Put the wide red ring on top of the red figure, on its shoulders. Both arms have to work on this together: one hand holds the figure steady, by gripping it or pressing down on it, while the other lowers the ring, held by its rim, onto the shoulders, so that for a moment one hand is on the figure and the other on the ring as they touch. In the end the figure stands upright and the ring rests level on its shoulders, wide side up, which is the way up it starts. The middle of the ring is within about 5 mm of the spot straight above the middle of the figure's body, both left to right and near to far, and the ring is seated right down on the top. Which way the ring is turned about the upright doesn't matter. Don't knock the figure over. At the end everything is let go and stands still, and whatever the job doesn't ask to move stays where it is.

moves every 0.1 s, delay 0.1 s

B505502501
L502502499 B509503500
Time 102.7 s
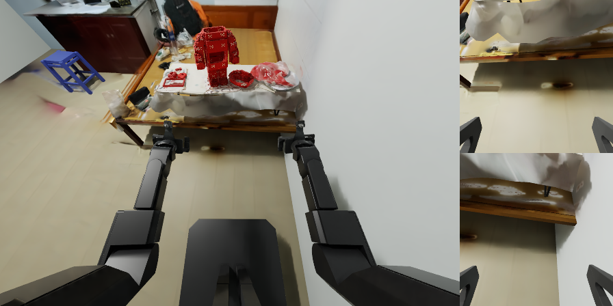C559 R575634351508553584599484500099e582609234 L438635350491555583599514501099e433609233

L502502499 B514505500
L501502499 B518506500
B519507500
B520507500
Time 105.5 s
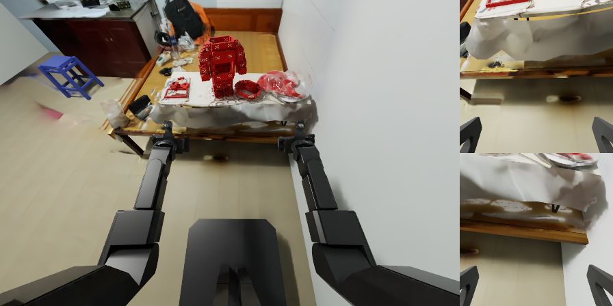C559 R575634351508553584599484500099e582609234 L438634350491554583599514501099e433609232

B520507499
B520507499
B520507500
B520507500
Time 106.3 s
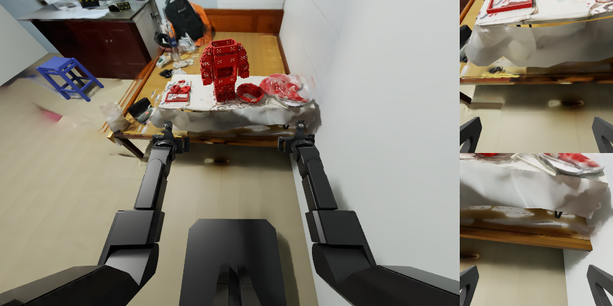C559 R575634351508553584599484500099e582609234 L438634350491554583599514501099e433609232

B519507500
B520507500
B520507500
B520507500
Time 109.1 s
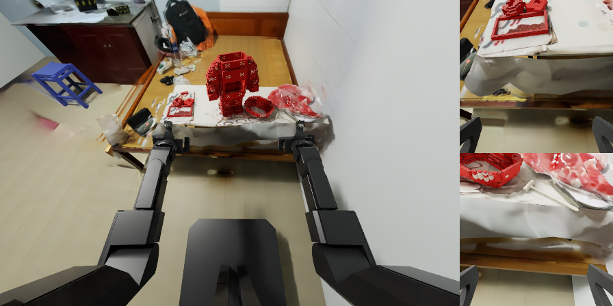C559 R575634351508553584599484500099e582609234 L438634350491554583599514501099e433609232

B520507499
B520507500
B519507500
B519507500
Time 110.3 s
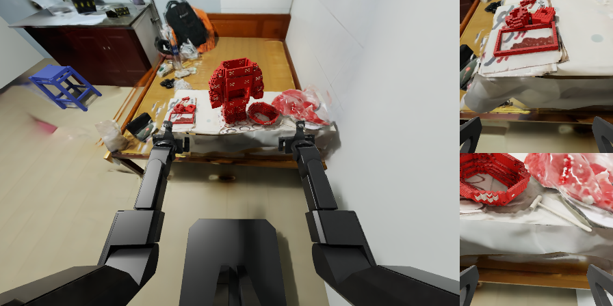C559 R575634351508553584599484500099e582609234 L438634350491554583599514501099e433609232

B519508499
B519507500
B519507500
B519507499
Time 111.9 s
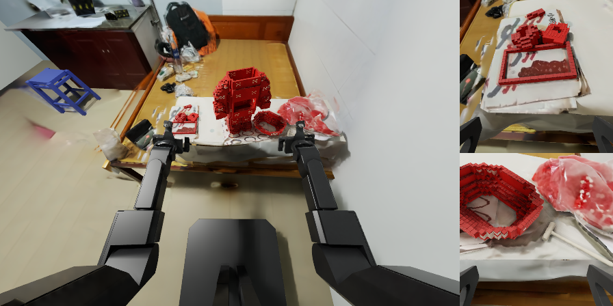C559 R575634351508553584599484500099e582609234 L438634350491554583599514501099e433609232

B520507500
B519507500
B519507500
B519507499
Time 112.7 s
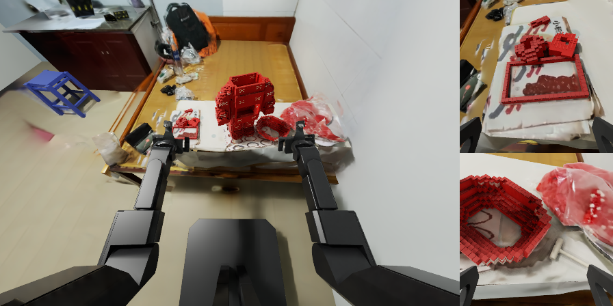C559 R575634351508553584599484500099e582609233 L438634350491554583599514501099e434609232

B515506500
B510504500
B505502500
hold
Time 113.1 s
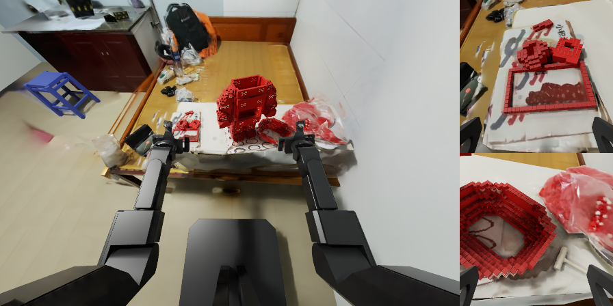C559 R575634351508553584599484500099e582609233 L438634350491554583599514501099e434609232

hold
hold
R502501509498497501493
R504502517496494502493
R510501530494491503482
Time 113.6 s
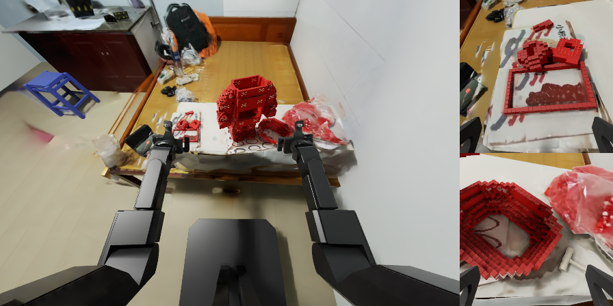C559 R573634353502556583599487506092e584608238 L438634350491554583599514501099e433609232

R514502536492489503486
R516504539491488503477
R515506536491489503486
R513509525492493501493
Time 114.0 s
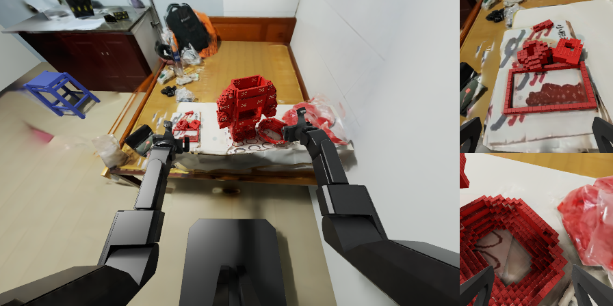C559 R576632368484563576597494525062e591602252 L438634350491554583599514501099e433609232

R510512518493495502490
R506514515494494503490
R508513515494496502493
R510507514496497501500
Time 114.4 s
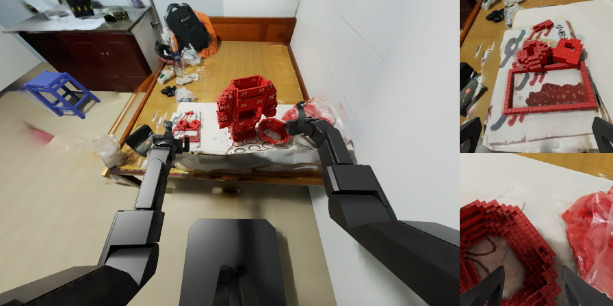C559 R577635374477567571594498533052e595596263 L438634350491554583599514501099e433609232

R506509509497498500500
R506512504497499500500
R504512502
R506511503
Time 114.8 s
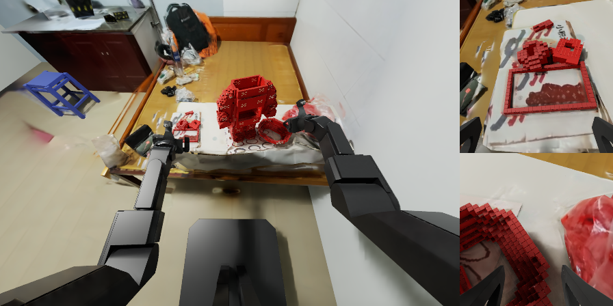C559 R578638378473568568593501536052e596592269 L438634350491554583599514501099e433609232

R506509504498499499500
R506509504497499499500
R507507503
R506505501
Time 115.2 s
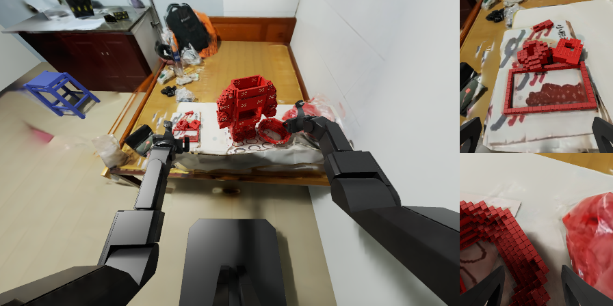C559 R579640379472569567593502537052e596591271 L438634350491554583599514501099e433609232

R505504499
R504502500
R505502500
R504501500
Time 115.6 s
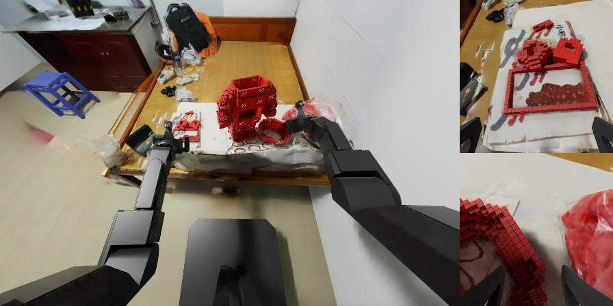C559 R579641379473570566593502537052e597590272 L438634350491554583599514501099e433609232

R502500500
hold
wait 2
R498509501500499499500 L504496501501504499500
R496517502 L507492501503508497500
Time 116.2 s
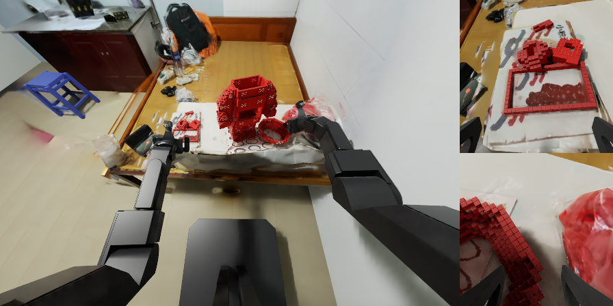C559 R580641380473569567593500537052e597590273 L440635350494555583599513499099e432609232

R496523500 L507487503505511496500
R497523498 L505482505506512497500
R497516497498500501460 L507481505506514496500
R495508498499499501460 L510481505506515495500
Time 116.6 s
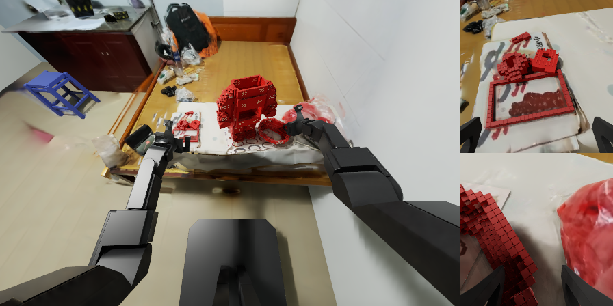C559 R582648380474570566593499537038e597588275 L445630351514549586598505481099e427607233

R494502500500499501462 L508480506507515496495
R495501501500500500478 L509481507507515496495
R495501500500500501478 L508485506506515496496
R495501500500500501478 L508488506505515495500
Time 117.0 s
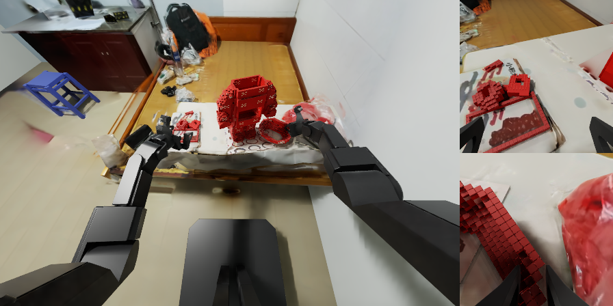C559 R581648380474570566593499537023e597588275 L451622352535538586592501462094e421604235

R500488498 L508488506504515495500
R505476497 L507487507504515496500
R517467497 L507488507505514496500
R527465498503501501490 L506489507505514495500
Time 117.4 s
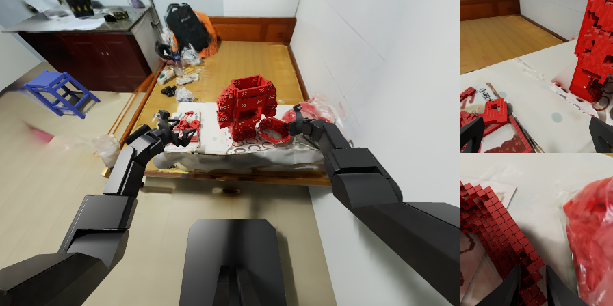C559 R580644378472572563592501540023e598588274 L457614354559525576579498439094e414599242

R530473500503502500490 L502496504502509497500
R518484501503502500490 L501496505501508498495
R504494500 L507491503503513496495
R501495500 L508487508505515495495
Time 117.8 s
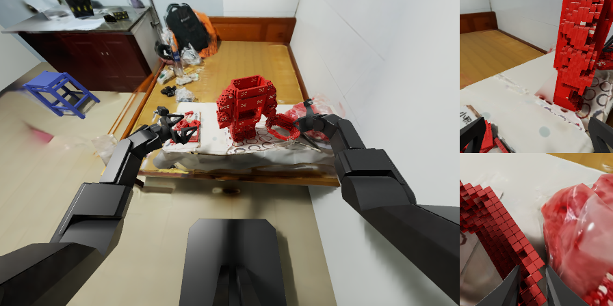C559 R588638378474572565593499538023e602588271 L462610354574517565566496425089e411595250

R501496500 L505486510505514496500
R501496500 L510489509504514497500
R502497500 L516489509504514495500
R502498500 L520488512503511496500
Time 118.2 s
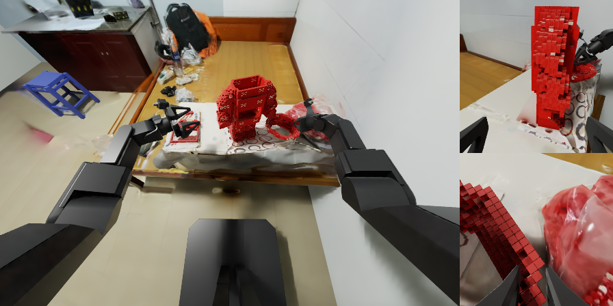C559 R588637378474571565593500538023e602588271 L468602356588504548548500412087e410590262

L521489513501507497500
L525491509501506497500
L522495506500505498500
L513497505500503499500
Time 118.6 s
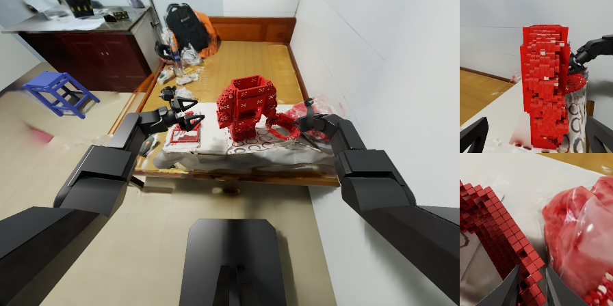C559 R588637378473571566593500537023e602588271 L474598359591501541541501409087e412586270

L511497505
L512498505
L514497504
L512495505
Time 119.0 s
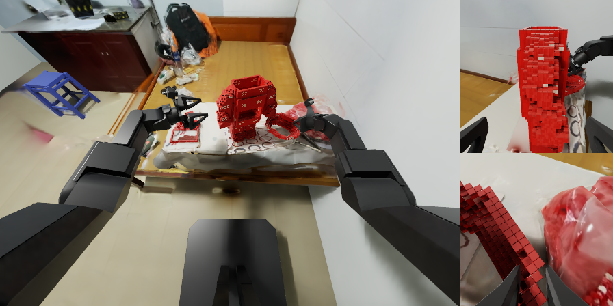C559 R588637378473571566593500537023e602588271 L478597361592501539539501408087e414586272

L510495505500501499500
L510496505
L511496504
L510498503
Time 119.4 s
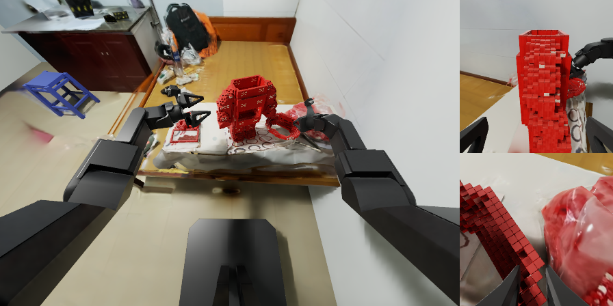C559 R588637378473571566593500537023e602588271 L480596362592501539539501408087e416586274

L507498502
L505499502
L504499502
L504499502
L505499502
L504500501
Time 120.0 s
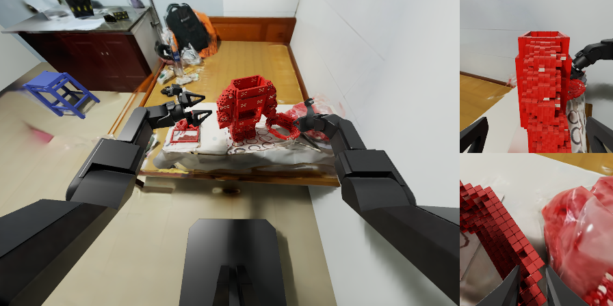C559 R588637378473571566593500537023e602588271 L481595362592500539539501408087e416586274

L502501500
hold
hold
hold
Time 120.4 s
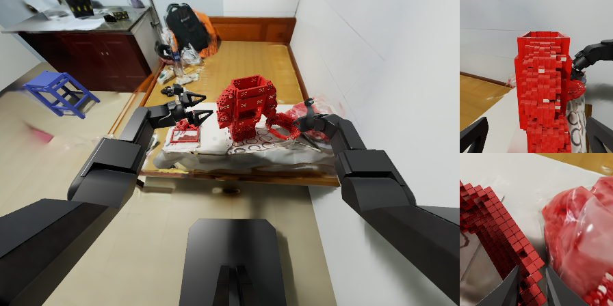C559 R588637378473571566593500537023e603587271 L482595363592500539539500408087e417586275

hold
R511500498500498500490 L503501500
R522499496500496500490 L506501501500501500500
R539498494499496498490 L509500501
R548493495499496497490 L510501502
R541491497499496498490 L509500501
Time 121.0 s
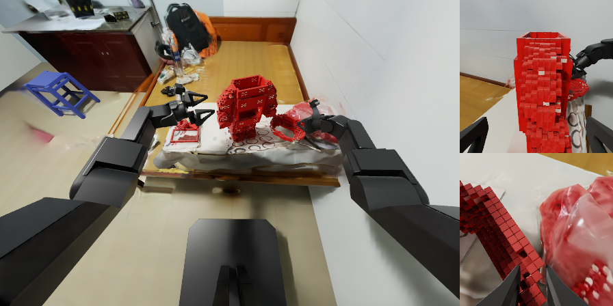C559 R597635376467569565589500545023e608583271 L484595363592499538538500408087e418586276

R529483499498494498490 L509502501
R522476498498492498490 L509502502501500499500
R521470501500493498490 L510501502
R512466505500495498490 L510501502
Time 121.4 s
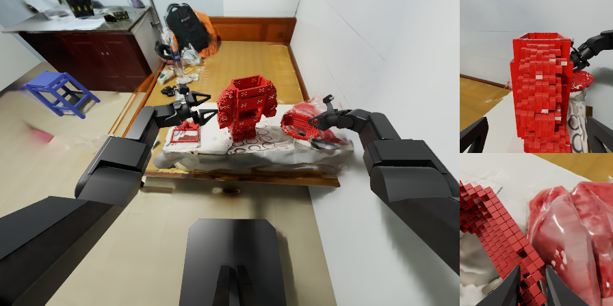C559 R604626375460569561584500555023e614576273 L488596364592499538538501408087e420586277

R499466505499495498490 L510500503
R489464507501494499490 L510501503
R487457511503494499490 L510501503
R485455513504494499490 L510502503
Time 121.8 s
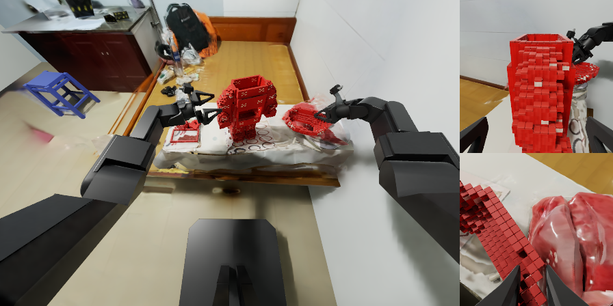C559 R604617374458572555580501560023e616573274 L491596365592498538538501408087e422587278

R483456512504495500490 L510501504
R481459511503495500490 L509500503
R479461511502494500490 L509501502
R479459511502494500490 L508501502
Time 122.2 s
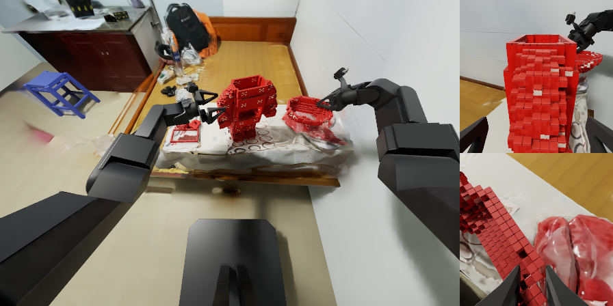C559 R598603377455572553576499565023e615571277 L494596366592498538538501408087e425586280

R481458511503494500490 L507501502
R481459510503494500490 L507500503
R481461510502495500490 L506501503
R479461510502494500490 L505501502
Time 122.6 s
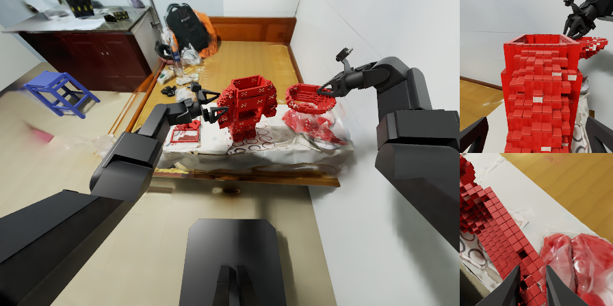C559 R591588379451571550571499571023e613567283 L497596368592498538538501408087e426586281

R477462510502494499490 L504501501
R478463510502494499490 L504501501
R474466509502493499490 L503501500500501500482
R472469509501494499490 L502501500500501500482
